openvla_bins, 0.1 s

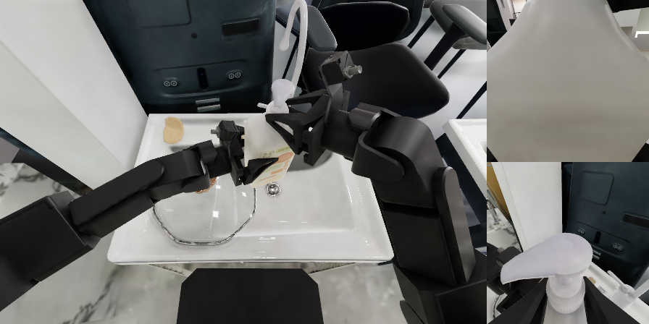R 58 -81 356, -73 -39 55, 64 -67 38, 35. L 51 -32 453, 93 -29 23, 36 82 -44, 61. Base. Camera 568, 0 -51 -86

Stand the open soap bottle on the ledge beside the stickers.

128 128 128 129 123 117 0 128 128 128 129 133 137 50 128 128 128
